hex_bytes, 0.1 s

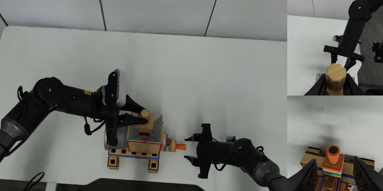R 140 865 201, -48 84 27, -8 26 -96, 44. L -4 633 225, 87 50 -3, -2 -3 -100, 20. Camera 943, 0 92 40, 100 0 0

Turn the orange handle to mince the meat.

7FF7F88008068047F891D800800800800800800FFF
